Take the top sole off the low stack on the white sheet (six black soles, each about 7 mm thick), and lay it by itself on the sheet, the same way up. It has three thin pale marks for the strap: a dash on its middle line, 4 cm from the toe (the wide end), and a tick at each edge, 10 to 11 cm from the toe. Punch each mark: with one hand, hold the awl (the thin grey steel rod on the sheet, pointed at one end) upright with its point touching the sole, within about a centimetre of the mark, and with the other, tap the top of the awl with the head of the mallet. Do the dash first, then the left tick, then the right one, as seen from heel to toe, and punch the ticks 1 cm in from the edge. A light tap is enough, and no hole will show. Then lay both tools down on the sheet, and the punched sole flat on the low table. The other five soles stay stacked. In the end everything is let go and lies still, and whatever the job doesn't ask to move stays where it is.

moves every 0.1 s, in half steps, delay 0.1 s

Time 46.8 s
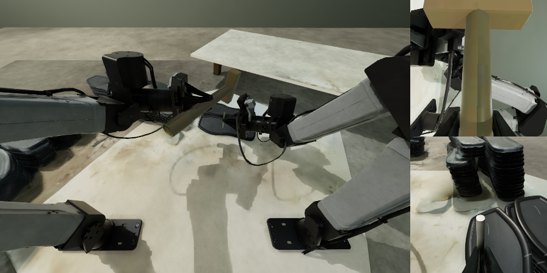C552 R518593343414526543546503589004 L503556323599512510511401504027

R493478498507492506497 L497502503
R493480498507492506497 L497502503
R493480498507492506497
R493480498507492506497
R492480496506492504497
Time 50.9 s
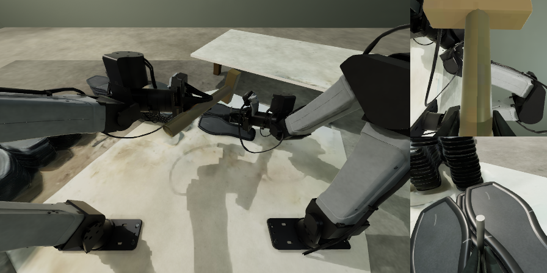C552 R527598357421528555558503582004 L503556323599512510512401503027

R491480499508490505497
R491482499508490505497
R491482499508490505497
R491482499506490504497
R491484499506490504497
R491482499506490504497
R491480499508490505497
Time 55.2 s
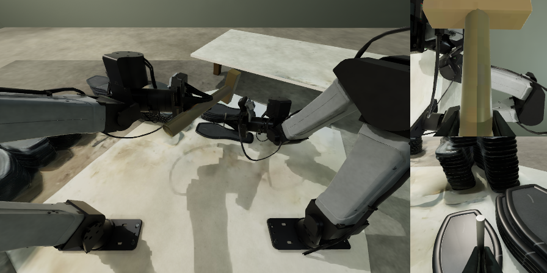C552 R520599348412525541544507590004 L503556323599512510512401503027

hold
hold
hold
hold
R496478508504506499497 L497494520504498499490
R493458515507512497497 L493486543509496496490
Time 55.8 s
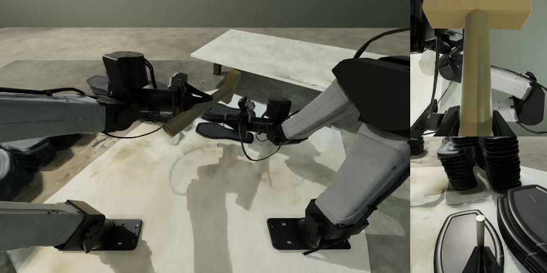C552 R520599348412524540543507590004 L503556323599512510512401503027

R482458539512520498497 L490498557509496496490
R476460560516524498497 L490512559507500497490
R481480558513524500497 L493540537500502500490
R491498550508522499497 L494560517496504501490
R500508534501516497497 L497554499
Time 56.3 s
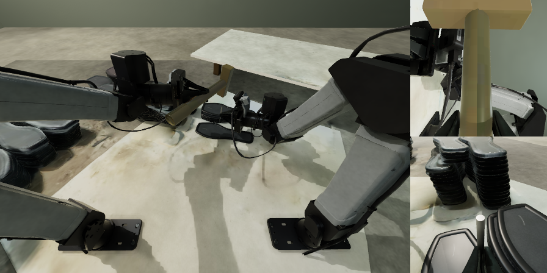C552 R516595353415521548550501587004 L501559335599511513511401503027

R502500527501512497497 L496548491
R502492512504506499497 L497540486
R503496497502502499497 L495534487
R503496497 L500528483
R503498497 L505526479497504503490
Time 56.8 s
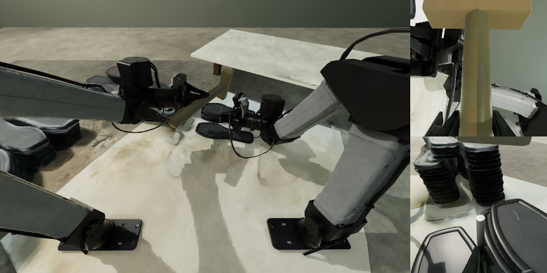C552 R516597354417522551553502585004 L501562336599510512510401502027

R502494499 L505526479497504503490
R502494499 L504526482497504503490
R502494499 L502526482
R502494499 L502526482
R502494499 L502526482497504503490
R503494501 L502526482
R501492502 L502526482497504503490
R501492502 L502526482497504503490
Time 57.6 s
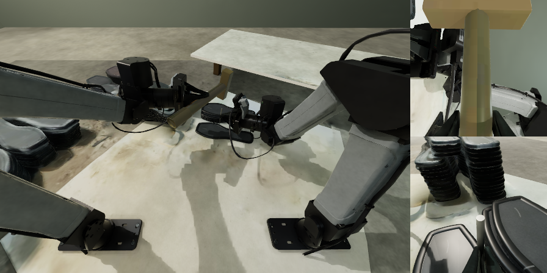C552 R516598353417523551553503585004 L501562336599510512510401502027

R501492502 L502526482497504503490
R501492502 L502526482495504504490
R501492504 L502526482495504504490
R501492504 L501522485
R501492502 L501520485
R501492504 L501520485
R501492504 L501520487
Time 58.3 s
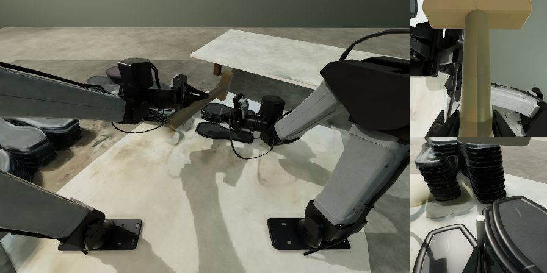C552 R516598353417523551553503585004 L501563336599511511511401502027

R501492504 L501520487
R501492504 L501520487
R501492504 L501520487
R501492504 L501520487
R501492504 L502516489
R501492504 L503510490
R501492502 L502504495
R501496502
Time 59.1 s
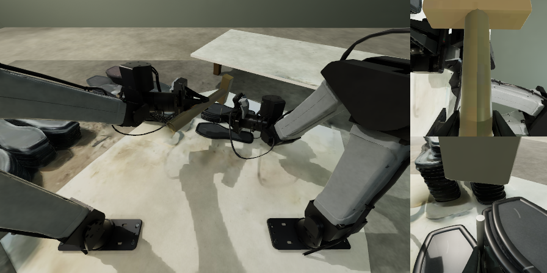C552 R516597353417523551553502585004 L501565334599512510512401504027

hold
hold
hold
R500514500
R502528499
R501548497
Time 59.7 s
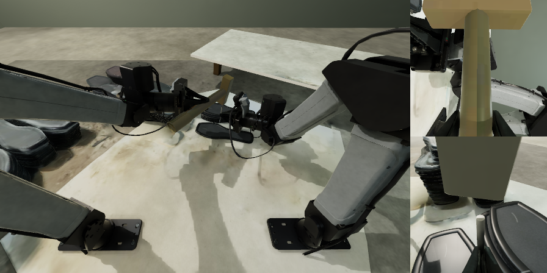C552 R516595354417520552553499585004 L502566334599512510512401504027

R502572493490500497497
R503578490486500497497
R504572492489500498497
R502534495490500497497
R504506492488500496497
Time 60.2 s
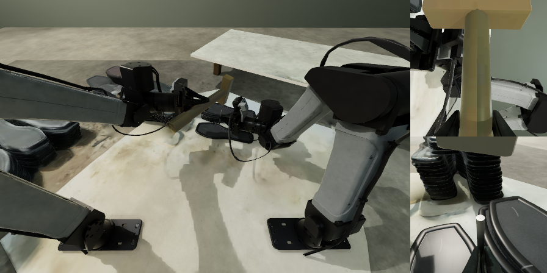C552 R516600354417518553553497585004 L502566334599512510512401504027

R504506492488500496497
R502508495493500498497
R501510497
R501510497
R501510497
R503510497
R503510497
R500510496
R500510496
R501508497
R501508497
R501508497
R499508498
R501508497
R501508497
R501508497
R499518496 L503572503500496500490
R499528496 L508642505500494500490
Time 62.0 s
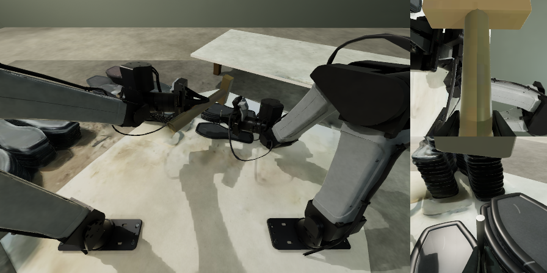C552 R516600354417522552553501585004 L502566334599511510511401501027

R501526497 L506636504490492502490
R501528497493500498497 L500582506482492504490
R500518496493500498497 L488436509484492504490
R500514496493500498497 L481332511490492502490
R500486496496500500497 L475318501499492498490
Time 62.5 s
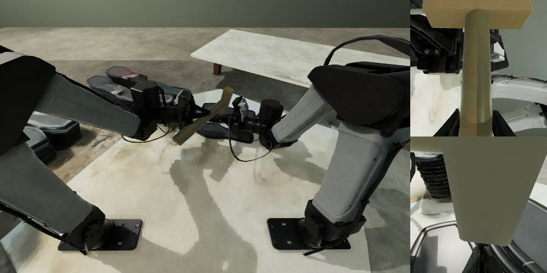C552 R516600354417521552553499585004 L503576332599512508512401502027

R500458496 L477328502520494490490
R494446483 L481386505521494492490
R486436475 L486436509513496495490
R488460479 L495478510504498499490
R491486486 L503502507498500501490
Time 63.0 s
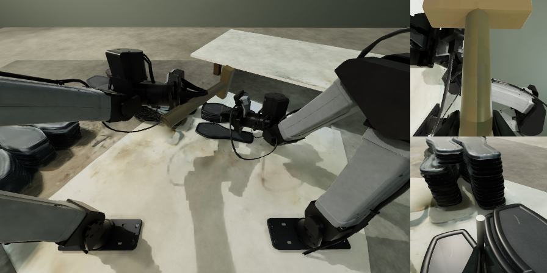C552 R516592351417522552553499585004 L500557331599512510512401503027

R499508496 L503498507
R502516499494500500497 L502496510
R502514499494500500497 L500490511
R500512500 L499488509
R499512498 L499488509
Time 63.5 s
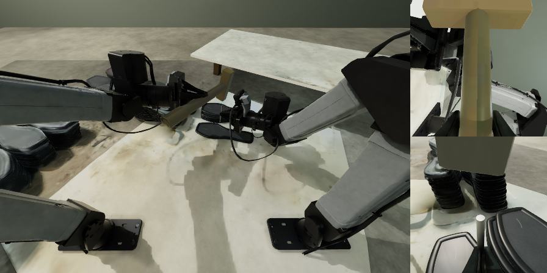C552 R516591350418522552553499585004 L500559331599513510513401505027

R500512500 L499488509
R500512500 L499488509
R500512500 L499488509
R499512498 L499488509
R499512498 L499488509
R497510499 L501488508
R497510499 L500486506
R500510500 L502488506
R500510500 L501488504
R500510500 L501488504
R497510499 L500488504
R497510499 L500488504
R500510500 L501488504
R500510500 L501488504
R500510500 L501488504
R497510499 L500488504
R497510499 L500488504
R500510500 L501490504
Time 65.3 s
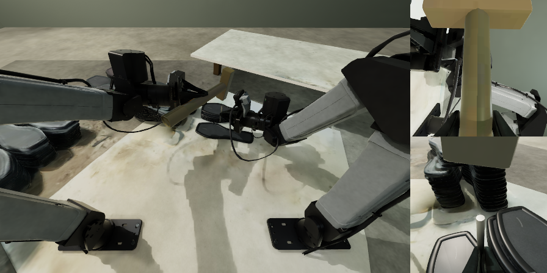C552 R516592350418522552553499585004 L500558331599513510512401505027

R500510500 L501492502
R500510500 L501492502
R497510499 L501494502
R497510499 L499494503
R497510499 L499494503
R500510500 L501494502
R500510500 L501494502
R500510500 L501494502
R500510500 L499494503
R500510500 L501494502
R498508501 L501494502
R497506499 L501494502
R498506501 L499494503
R500506500 L499494503
R500506500 L501494502
R498506501 L501496502
R497506499 L501496502
R498504501
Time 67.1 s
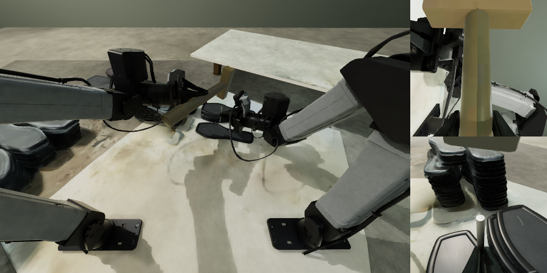C552 R516592350418522552553500585004 L501557331599513510512401504027

R500504500
R496474512501498504497 L479486495506496498490
R490442525504494505497 L455474487510494498490
R495444562504502505497 L431500481524484508490
R504446590508508504497 L417532473539476519490
R509464610505516502497 L415574468556474535490
R515492618500522500497 L411598474567470547490
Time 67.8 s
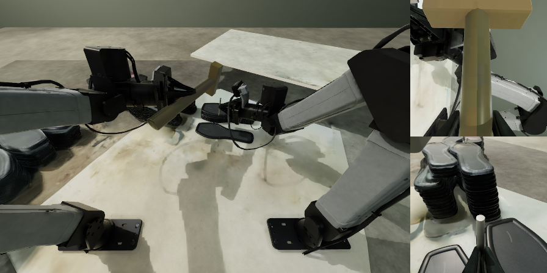C552 R515587359418522553554501584004 L491557329597515519517402495027

R514504621498524501497 L411600478578472560490
R516500622501526502497 L411596480582476570490
R516496611501522502497 L412594482579484579490
R516496599501518502497 L410596483575490585490
R514494578503514501497 L406600482568500590490
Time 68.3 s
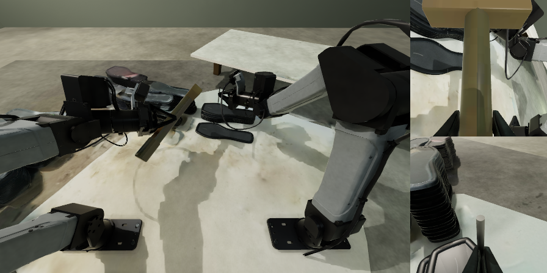C552 R516589381425523562564502577004 L474573322583537541553423463027

R513494563503510501497 L402604479561508594490
R512516536500506500497 L401610475552518598490
R510534515498504501497 L401614471544524599490
R509544507 L411618474532528586490
R508544505 L420620475524528574490
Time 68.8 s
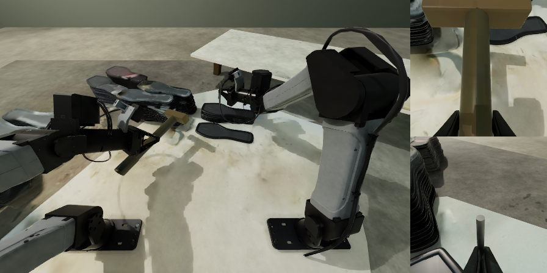C552 R516591388427523564566502575004 L457590318559562552577476441027

R510546503 L441618473512522549490
R509548501 L459612471506518528490
R509538501 L477592472500512513490
R509530501496504500497 L491578471496508506490
R506506500497502499497 L501550474496506500490
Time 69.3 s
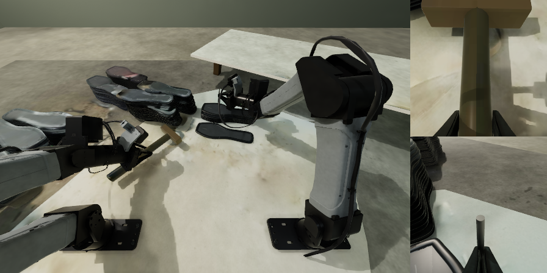C552 R517597389427523564566502575004 L447608317547571552573501432027

R504490499500502500497 L503534473495504498490
R504488499 L503522475
R502488499 L502520478
R503486501 L505520474494502496490
R503486501 L511520472492504496490
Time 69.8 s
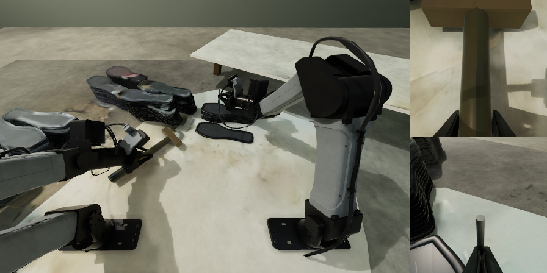C552 R517597388427523564566502575004 L447611316548571552572502430027

R503486501 L511520472492502496490
R503486501 L509520473492502496490
R503486501 L507520474492502496490
R503486501 L507520474492502496490
R502486499 L507520474492502496490
R502484499 L507520474492502496490
R501486502 L507520474492502496490
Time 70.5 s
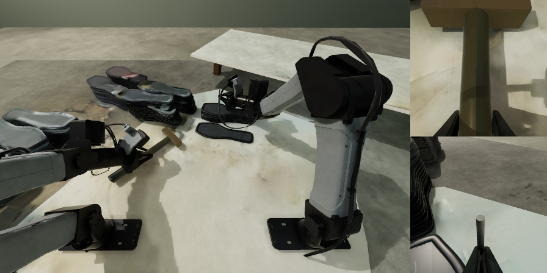C552 R517598388428524565567502574004 L447611316548571552572502430027

R501488502 L506518476493502498490
R501490502 L505510485
R501490502 L503510486
R501490502 L503510486
R501490502 L503510486
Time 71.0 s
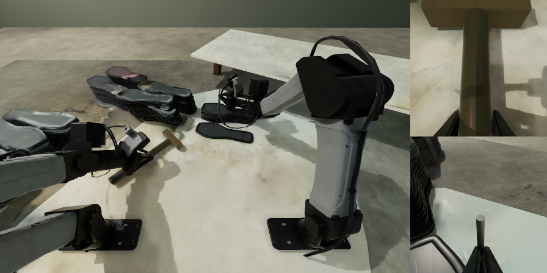C552 R517597388428524565567502574004 L447612315549571550571501430027

R501490502 L504510488
R501490502 L504510488
R500492500 L502510489
R500496500 L502510489
L502510489
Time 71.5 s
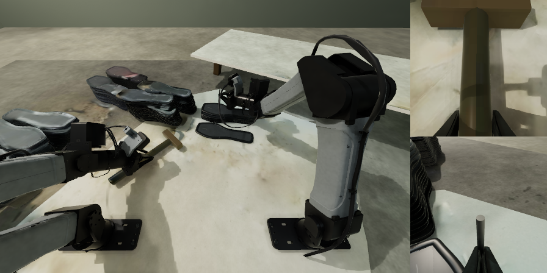C552 R517596388428523565567502574004 L447612314549571550571501430027

L502510489
L504510488
L502510489
L502510489
L503510490
L503510490495498498490
R499496496502500499497 L501488502501498497540
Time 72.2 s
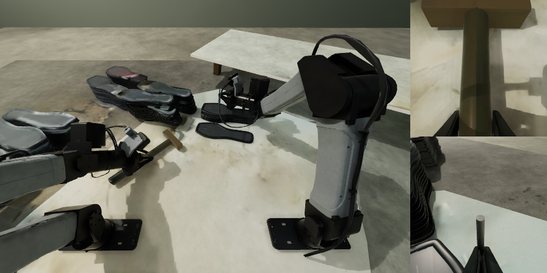C552 R517596388428523565567502574004 L447612314549571550571501429027

R497488493506500500497 L500466513508498499540
R491488486 L499468515508498499534
R485490482504498500497 L497472520508498499506
R487496482 L498458518
R484498480 L497436516
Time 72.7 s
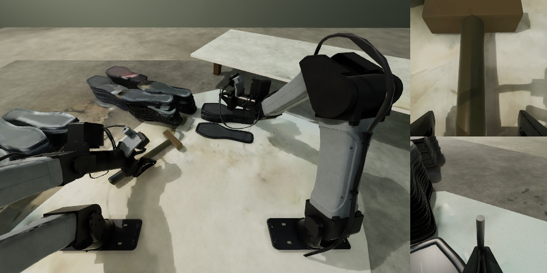C552 R517595387428522566568501573004 L448610313550571550570501429069

R482498481 L496398523511496502500
R482498481 L495376527513496501500
R484500485 L495370527513496501500
R485500489 L495372526513496501500
R491508493498496501497 L495388521511496502500
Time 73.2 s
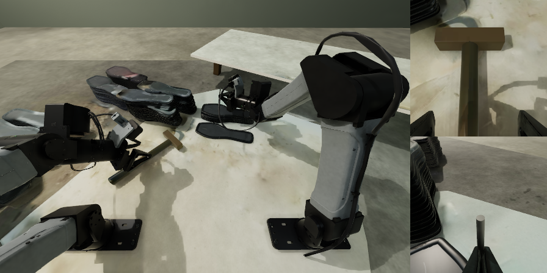C552 R517594384429521567568500573004 L448594312550572548570499429069

R495516493496498500497 L494402519511496502500
R495516493 L494430519511496502500
R495514493 L494452519511496502500
R493514494 L495486510501496502500
R493514494 L497510503492496501500
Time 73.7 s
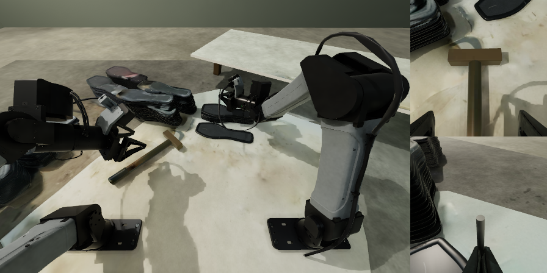C552 R517594384429521567568500573004 L448583313550570550570501429069

R493514494 L495508504494496500500
R493514494 L496502506
R495514493 L495500504
R495514493 L495500504
R493514494 L495500504
R495514493 L495500504
R495514493 L495500504
R493514494 L495500504
R493514494 L495500504
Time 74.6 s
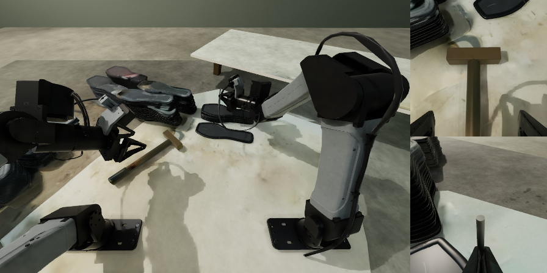C552 R517595384429522567568500573004 L448583313550571550570500429069

R493512494 L495500504
R493514494 L495498504
R495514493 L497498503
R495514493 L497498503
R493514494 L497496503
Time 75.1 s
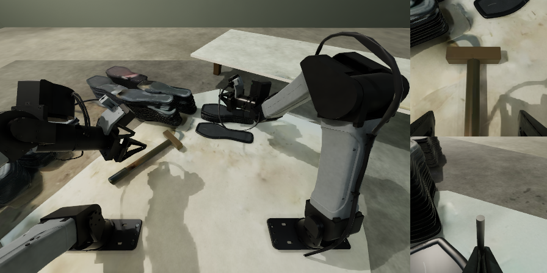C552 R517595384429522567568500573004 L448584313550571549571499429069

R492488501498494501497 L497496503
R488462509501492502497 L497496503
R492442514503492503497 L497498503
R496422518508492504497 L497496503
R505426492506496498497 L497496503
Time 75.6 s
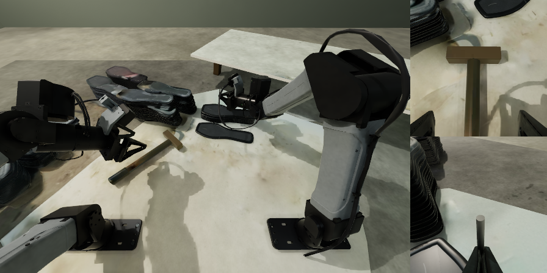C552 R516594384428525565568503574004 L448584313550571549571499430069

R512434463504500494497 L497496503
R512460425492500478497 L497496503
R511494400478500464497 L497496503
R513498399473502450497 L497496503
R510486407476502441497 L497496503
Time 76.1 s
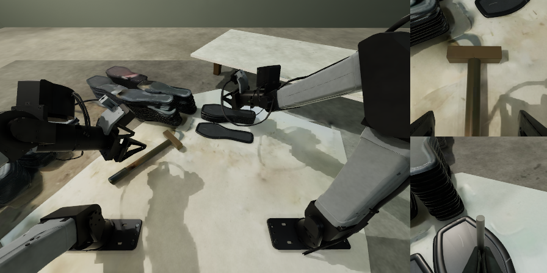C552 R519589370433545558569509572004 L448584313550571549571499430069

R516490413472502436497 L499496503
R521494426471502434497 L499496503
R525504435467504435497 L499496503
R524520433460506434497 L499496503
R524522429456506435497 L499496503
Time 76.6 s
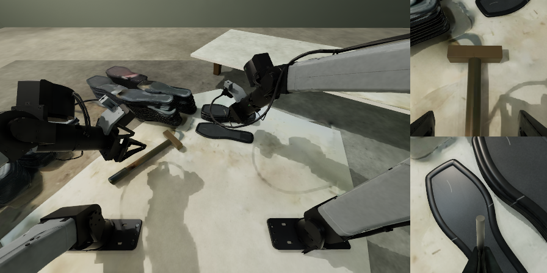C552 R523593342462588529572508569004 L448584313549572549571499430070

R522526428455508438497 L499496503
R524536421454508440497 L500496504
R521538415455510442497 L501496502
R523550414462508450497 L501496502
R523564414467508459497 L499496503
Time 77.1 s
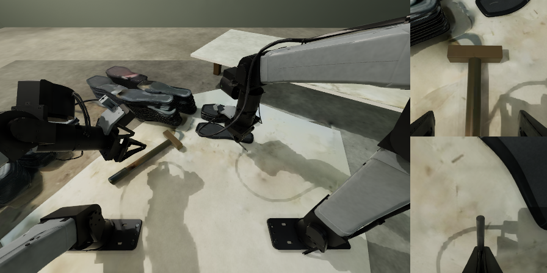C552 R528598319503600492574504567004 L448584313549572549571499430070

R518570435485506476497 L499496503
R513574448494504489497 L501496502
R507570472498504494497 L501496502
R506560481495502493497 L501496502
R503538490496500495497 L499496503
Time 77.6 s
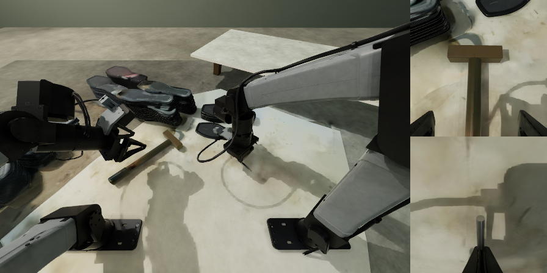C552 R531610308514598483577500564004 L448584313549572549571499430070

R502528493496498495497 L499496503
R502522495494498496497 L501496502
R500520496496498495497 L501496502
R501512497 L501496502
R504504500497498497497 L499496503
R503504501 L499496503
R503504501 L501496502
R503506501 L501496504
R501506502 L501496502
R501506502 L499496503
R503506501 L499496503
R503506501 L501496502
R501506502 L501496502
R501506502 L501496502
R503506501 L501496502
R501504502 L501496502
R501504502 L499496503
R501506502 L499496503
R503500501499498498540 L501496502
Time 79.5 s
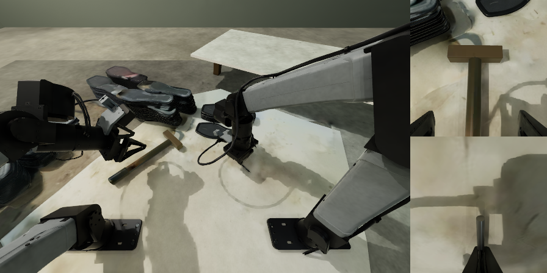C552 R531612307514598483577500564004 L448584313549572549571499430070

R504496500497498497540 L501496504
R504498500497498499525 L501496502
R500498504 L499496503
R495474510506494504500 L499496503
R495450515512490508500 L501496502
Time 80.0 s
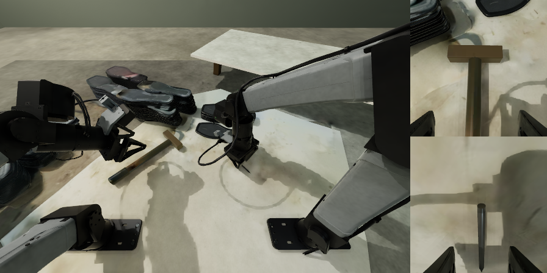C552 R532612306515597481577500564044 L448584313549572549571499430070

R495438521522482524500 L501496502
R491440527530472536500 L501496502
R494446536536462544540 L501496502
R498452541537454548540 L501496502
R496458551537448552521 L499496503
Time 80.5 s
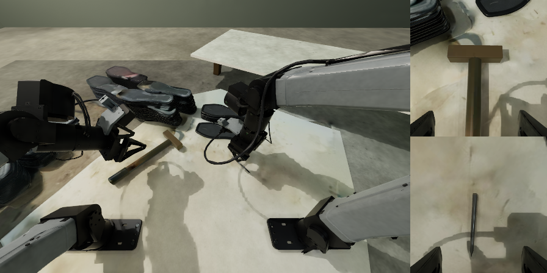C552 R532601310500600500572500570065 L448584313549572549571499430070

R491460550538442556500 L499496503
R485474551531438559500 L501496502
R480484550526436563500 L501496502
R476474560527436565500 L501496502
R470464567528438564500 L501496502
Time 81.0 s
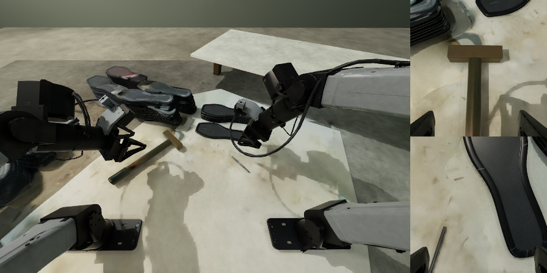C552 R534593325459588523550500587086 L448584313549572549571499430070

R468464568524448553500 L501496502
R469460576523458545500 L499496503
R474480561518472532500 L499496503
R482500548512480521500 L501496502
R485502527508486514500 L501496502
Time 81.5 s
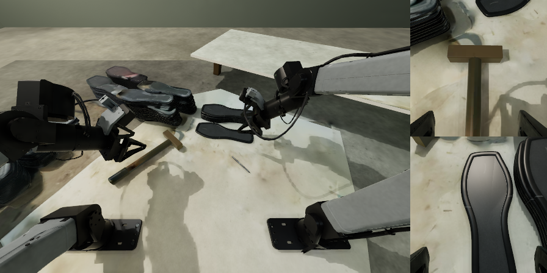C552 R532591337434572519530502596086 L448584313549572549571499430070

R489496523506490511500 L501496502
R494494517505494507500 L499496503
R498500518501498502500 L499496503
R499502515 L501496502
R497502516 L501496502
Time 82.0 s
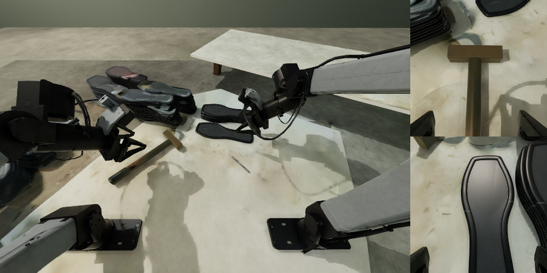C552 R531592338432571518527502596086 L448584313549572549571499430070

R497502516 L501496502
R497502516 L499496503
R499502515 L499496503
R499502515 L501496502
R498502511 L501496502
R498500511 L501496502
R500500511 L501496502
R499500509 L499496503
R499500509 L499496503
R499500509 L501496502
R499500509 L501496502
R499500509 L501496502
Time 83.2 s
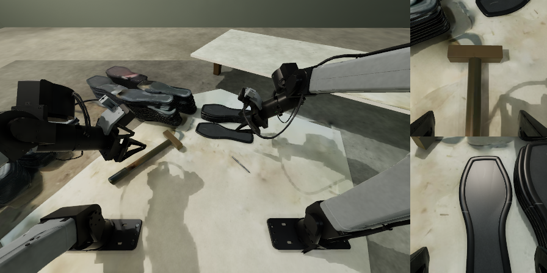C552 R531592339432571518527502596086 L448584313549572549571499430070

R498500507 L499496503
L499496503
L501496502
L501496502
L501496502
R497526493500498504500 L499496503
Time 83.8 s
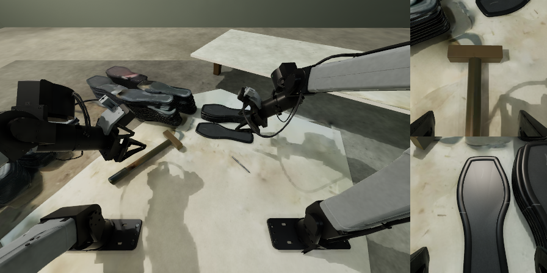C552 R531592340432571518527502596086 L448584313549572549571499430070

R496554484496498508500 L499496503
R500584478494500507500 L501496502
R504606471488500502500 L501496502
R505600474488500502500 L501496502
R502590476490500502500 L499496503
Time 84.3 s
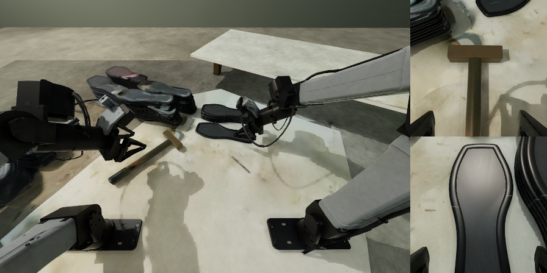C552 R531603341430569519526501596086 L448584313549572549571499430070

R500568477492500501500 L499496503
R500552477494500500500 L501496502
R500532478 L501496502
R499522479 L501496502
R498518477494500500500 L499496503
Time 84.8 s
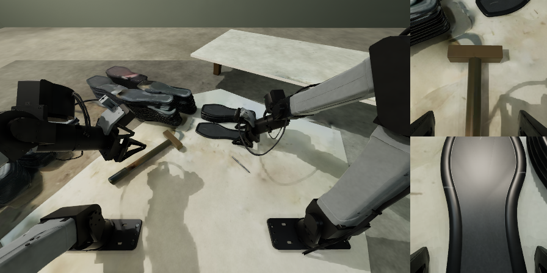C552 R531613340430569518526502596086 L448584313549572549571499430070

R498516477492500501500 L499496503
R500508487496500500500 L501496502
R500500500499500496500 L501496502
L501496502
L501496502
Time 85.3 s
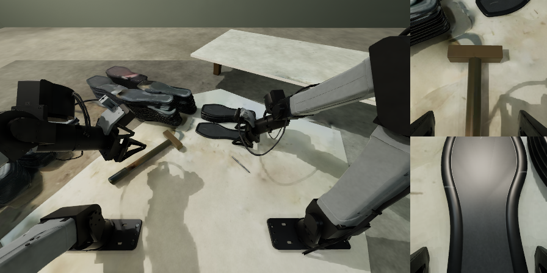C552 R531613340430569518526502596086 L448584313549572549571499430070

L499496503
L499496503
L501496502
L501496502
L501496502
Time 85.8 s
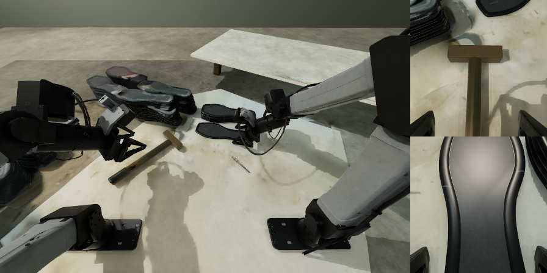C552 R532613340430570518527502596086 L448584313549572549571499430070

L499496503
L499496503
L501496502
L501496502
L501496502
L501496502
R502500499500500500460 L501496502
R501500497500500500460 L499496503
R501500497500500500460 L499496503
